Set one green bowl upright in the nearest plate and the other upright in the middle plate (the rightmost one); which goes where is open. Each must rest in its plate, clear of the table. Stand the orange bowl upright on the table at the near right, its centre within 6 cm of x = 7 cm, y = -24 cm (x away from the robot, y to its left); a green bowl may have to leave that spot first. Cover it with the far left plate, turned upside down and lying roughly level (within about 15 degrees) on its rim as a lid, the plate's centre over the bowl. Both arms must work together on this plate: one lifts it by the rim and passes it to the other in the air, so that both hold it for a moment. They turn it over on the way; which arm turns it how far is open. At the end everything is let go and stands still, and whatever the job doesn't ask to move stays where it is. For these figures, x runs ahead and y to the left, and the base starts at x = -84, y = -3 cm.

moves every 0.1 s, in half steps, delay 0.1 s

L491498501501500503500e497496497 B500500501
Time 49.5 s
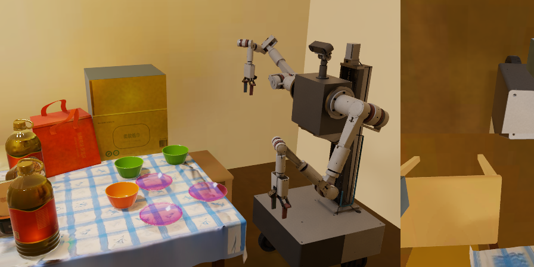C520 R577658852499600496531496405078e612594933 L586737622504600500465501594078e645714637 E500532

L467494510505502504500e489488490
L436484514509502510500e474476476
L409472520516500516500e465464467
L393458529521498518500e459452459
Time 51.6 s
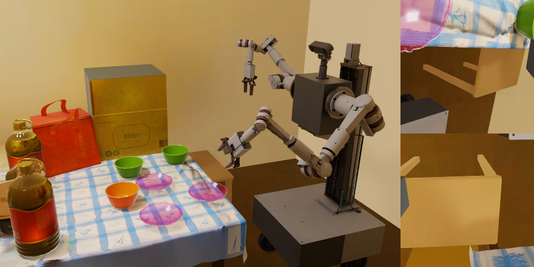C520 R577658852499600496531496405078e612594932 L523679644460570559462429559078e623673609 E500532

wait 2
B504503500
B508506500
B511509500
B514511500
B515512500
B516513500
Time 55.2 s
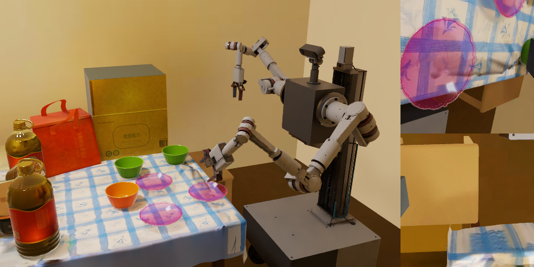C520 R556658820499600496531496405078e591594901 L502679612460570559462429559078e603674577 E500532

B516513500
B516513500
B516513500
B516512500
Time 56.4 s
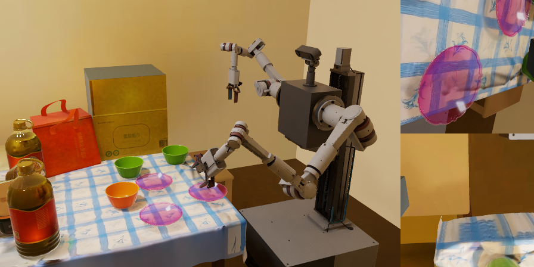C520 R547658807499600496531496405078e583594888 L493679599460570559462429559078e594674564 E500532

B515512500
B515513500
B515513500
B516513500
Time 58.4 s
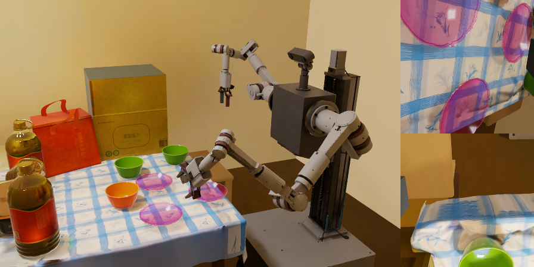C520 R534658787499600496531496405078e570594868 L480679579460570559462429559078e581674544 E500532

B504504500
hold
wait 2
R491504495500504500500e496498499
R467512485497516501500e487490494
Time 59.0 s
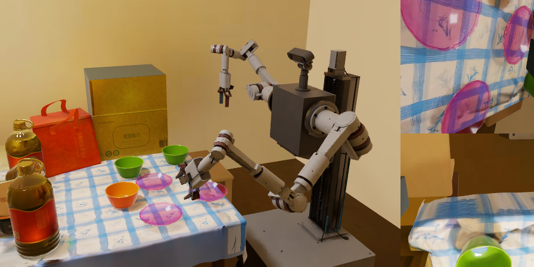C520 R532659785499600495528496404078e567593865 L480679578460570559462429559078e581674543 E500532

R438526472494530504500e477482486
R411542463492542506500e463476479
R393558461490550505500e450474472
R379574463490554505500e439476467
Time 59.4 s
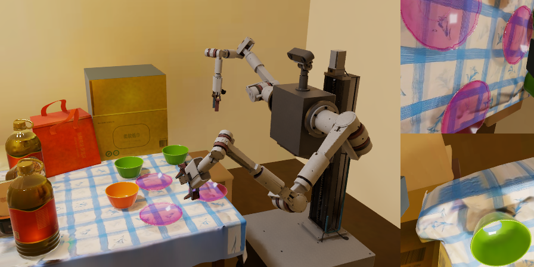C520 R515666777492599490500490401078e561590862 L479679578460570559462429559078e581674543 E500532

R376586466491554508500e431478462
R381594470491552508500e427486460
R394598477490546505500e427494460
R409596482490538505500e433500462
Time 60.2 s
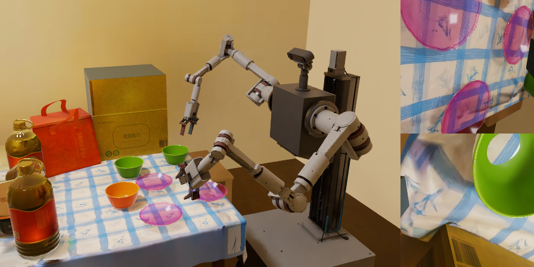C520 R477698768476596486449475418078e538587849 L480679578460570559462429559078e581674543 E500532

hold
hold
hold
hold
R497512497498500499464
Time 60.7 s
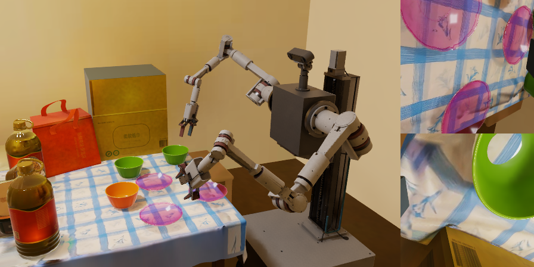C520 R477699768476596486448475418078e537588849 L480679578460570559462429559078e581674543 E500532

R495524496498500499464
R495528496500500500473
R495528496500500500492
R495524496
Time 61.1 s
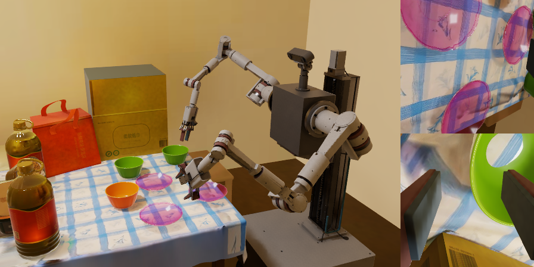C520 R475704766476596485449474418041e534589847 L480679578460570559462429559078e581674543 E500532

R497524497
R496526494
R496528494
R495526496
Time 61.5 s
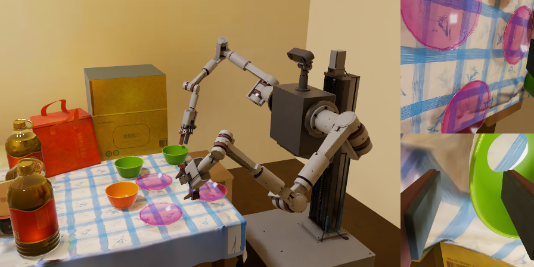C520 R474709765476596484448474418041e531589845 L480679578460570559462429559078e581674543 E500532

R495522496
R497514497
R498510499
R498508499
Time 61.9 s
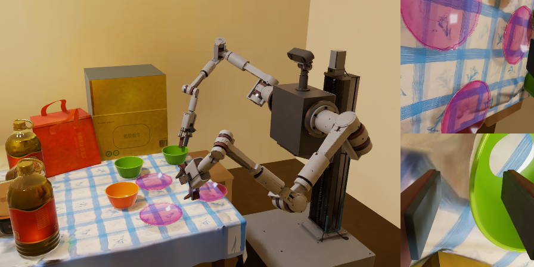C520 R473712765476596485448474418041e529590843 L480679578460570559462429559078e581674543 E500532

R499510497
R499510497
R500506500501500498460
R500502500501500498460
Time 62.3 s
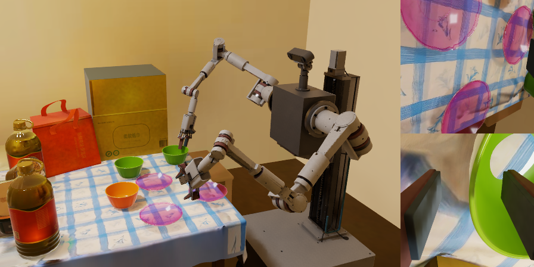C520 R473714765476596485448474419030e528590843 L480679578460570559462429559078e581674543 E500532

R500500500500500500471
R500500500500500500490
hold
hold
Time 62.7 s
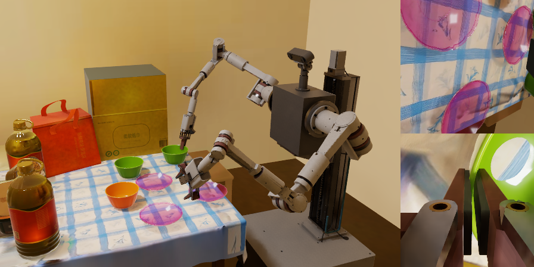C520 R473714765476596485448474419003e528590842 L480679578460570559462429559078e581674543 E500532

hold
R500498500
R500494500
R500484500
R500474500
R498470499
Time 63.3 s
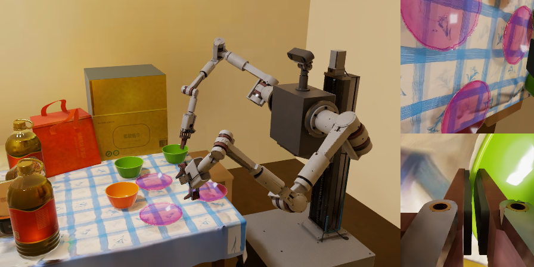C520 R473712765477596486448475418003e529590843 L480679578460570559462429559078e581674543 E500532

R498470499
R498474499
R499486497
R499496497
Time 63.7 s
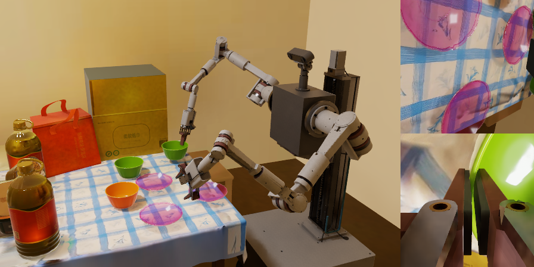C520 R473707765477596486448475418003e530589844 L480679578460570559462429559078e581674543 E500532

hold
hold
R496494488501498503498e494496492
R486482455505492504498e472484463
R477468406506482506498e446474422
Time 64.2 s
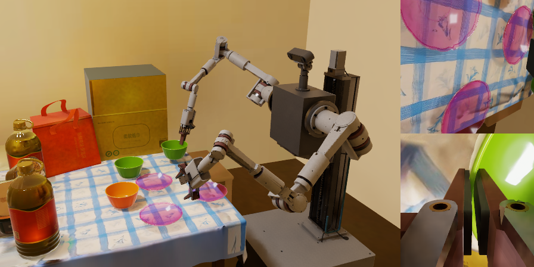C520 R472705762476596487450476417003e527587838 L479679578460570559462429559078e581674543 E500532

R480462354508472507498e427470386
R500464308506466506498e417476353
R532470268503460503498e416488330
R571482247502458501498e424504314
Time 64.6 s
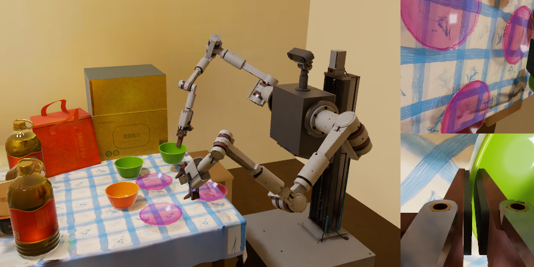C520 R471697724474595484472477407003e513584812 L479679578460570559462429559078e580674543 E500532

R610492246499458497498e438518310
R637500266496460492498e457530321
R642502305495466490498e474534346
R625502357497474490498e488532382
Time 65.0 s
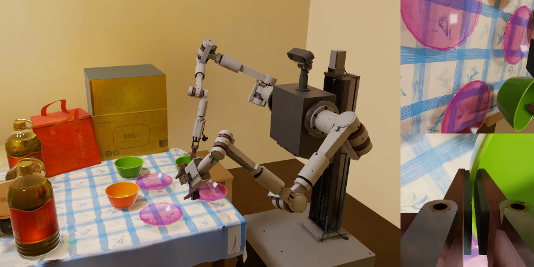C520 R497696676484596476498475403003e503587780 L480679578460570559462429559078e581674543 E500532

R582502416498484493498e495522428
R534500467499494497498e499508472
R506500494
hold
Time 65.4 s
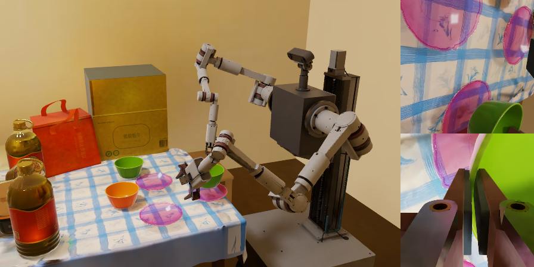C520 R507696665488596475504475403003e501590767 L480679577460570559462429559078e581674543 E500532

hold
hold
R500512500
R502524501
R504528501
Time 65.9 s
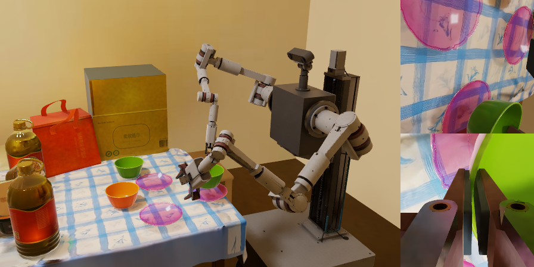C520 R507698665488596474504474403003e501591766 L480679577460570559462429559078e581674543 E500532

R504528499
R503524499
R502526501
R504528501
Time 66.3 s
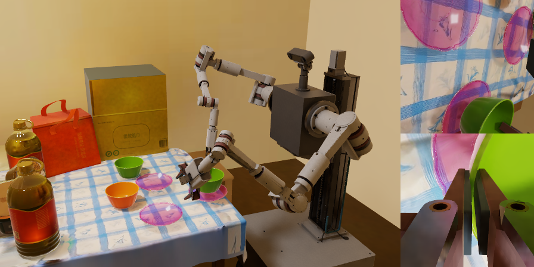C520 R507703664488596474504474403003e500594765 L480679577460570559462429559078e581674543 E500532

R504528501
R504528499
R503524499
R502516501
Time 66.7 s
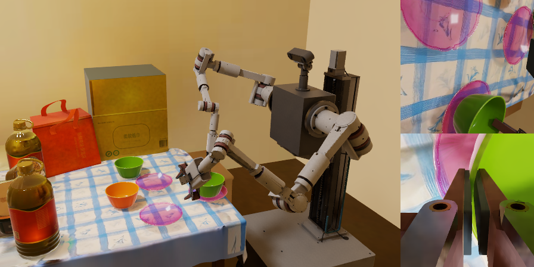C520 R508709664488596474504474403003e499596763 L480679577460570559462429559078e581674543 E500532

R502512501
R500510500
R500510500
R502506501498500499528
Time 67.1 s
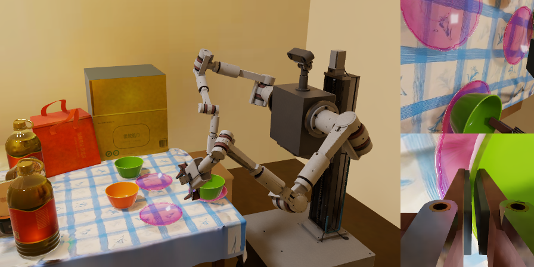C520 R508711664488596474504474403003e499597763 L480679577460570559462429559078e581674543 E500532

R502502501500500500528
R500500500500500500522
R500500500500500500505
hold
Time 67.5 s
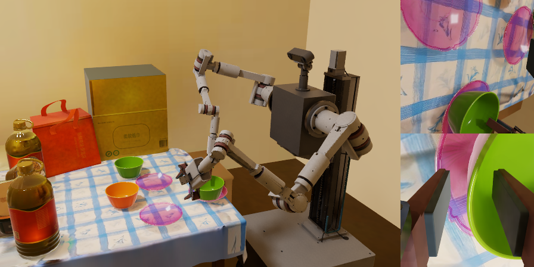C520 R508711664488596474504474404029e499597763 L480679577460570559462429559078e581674543 E500532

hold
hold
R501488503500500500513
R502478505500500500513
R502474507500500500509
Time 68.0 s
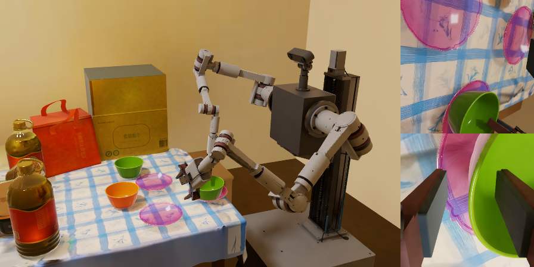C520 R509710665488596474504474403040e499596764 L480679577460570559462429559078e581674543 E500532

R502472507
R502472507
R502470507
R504470508
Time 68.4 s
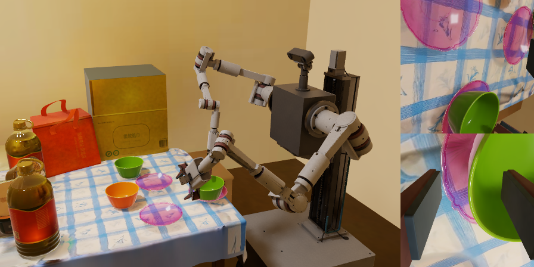C520 R509704667488596474503474403041e500593766 L480679577460570559462429559078e581674543 E500532

R502478507
R501490503
hold
hold
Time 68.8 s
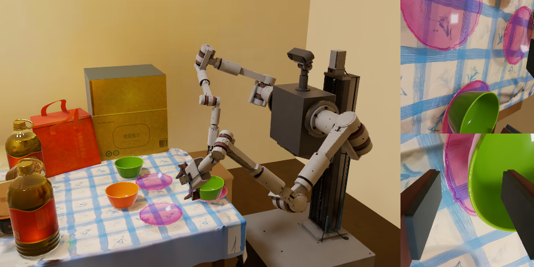C520 R509701667488596474503474403041e501592768 L480679578460570559462429559078e581674543 E500532

hold
R478498501498508499500e497504508
R422490505495534496500e493512521
R354484518492566493500e486522540
R298484545489590488500e482534553
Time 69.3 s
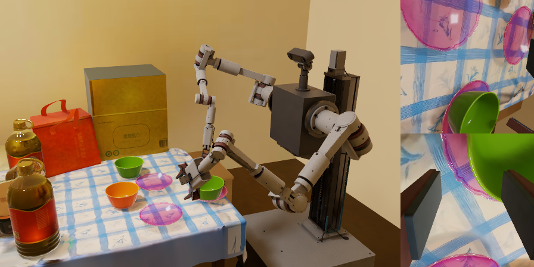C520 R494699669484595474478471407041e499594773 L480679578460570559462429559078e581674543 E500532

R268488583488606485500e482540566
R263494624488614485500e484544571
R283504652488610485500e489542568
R320510662489598488500e493538563
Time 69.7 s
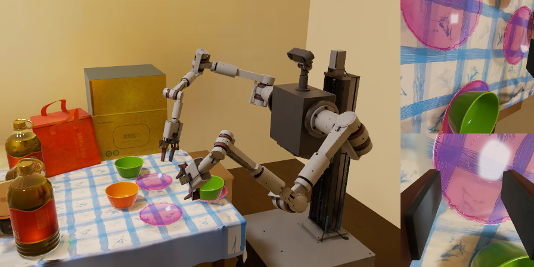C520 R445698692476596482415471456041e496602785 L480679577460570559462429559078e581674543 E500532

R370512644493578489500e496530549
R426510591496546492500e499518527
R473504535499518497500e499508510
R496502505
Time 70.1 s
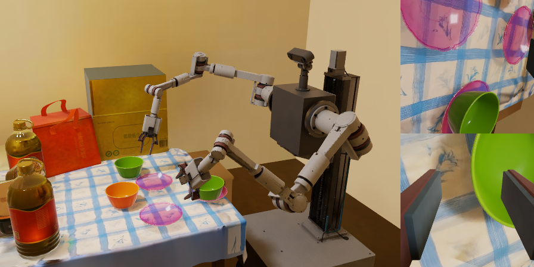C520 R427699714476596489404475492041e496606793 L480679578460570559462429559078e581674543 E500532

hold
hold
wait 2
R497512497
R493522496
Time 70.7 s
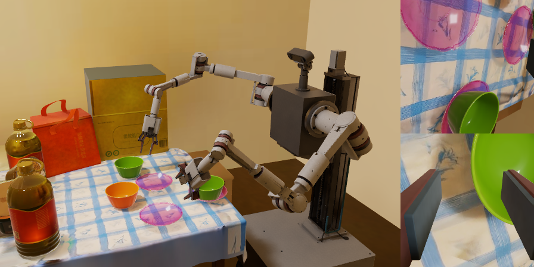C520 R427700713476596489403475492041e496607792 L479679578460570559462429559078e581674543 E500532

R494526494
R494526494
R496522494
R495522496500498500500
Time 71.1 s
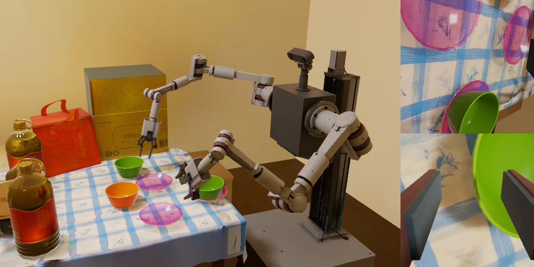C520 R426705712476596489403475493041e495610791 L479679578460570559462429559078e581674543 E500532

R494526494
R494528494
R494528494
R495522496
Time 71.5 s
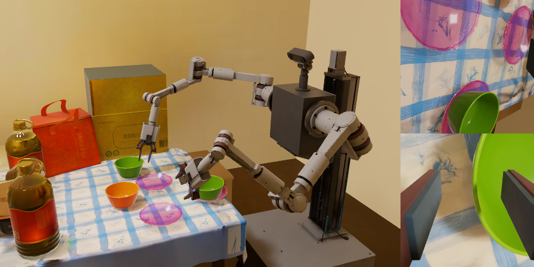C520 R424711711476596488403475492041e494613789 L479679578460570559462429559078e581674543 E500532

R497516497
R499510497
R499510497
R497510497
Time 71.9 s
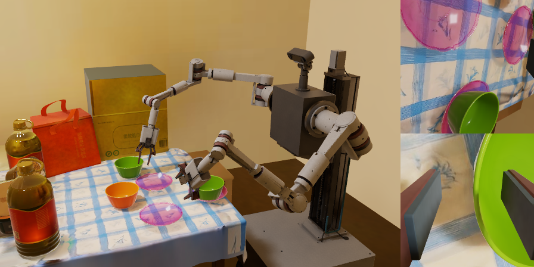C520 R424714710476596488403475492041e493615788 L479679578460570559462429559078e581674543 E500532

R498506499502500501460
R500502500502500501460
R501500498499500502471
R500500500499500502490
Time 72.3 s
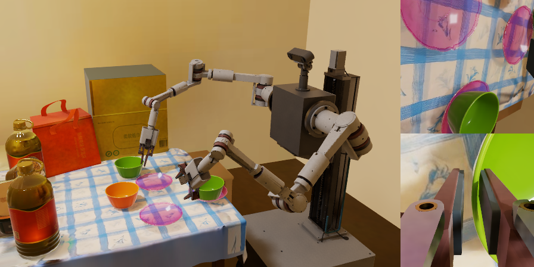C520 R423714709475596489404474492004e493615787 L479679578460570559462429559078e581674543 E500532

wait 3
R500496500
R500496500
R499486502
R500474500
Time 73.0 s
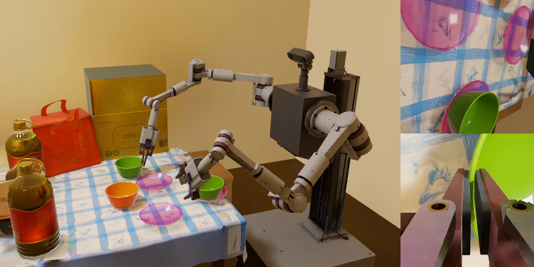C520 R424713710475596489404474492004e493614787 L479679578460570559462429559078e581674543 E500532

R498470499
R498472499
R500470500
R500478500
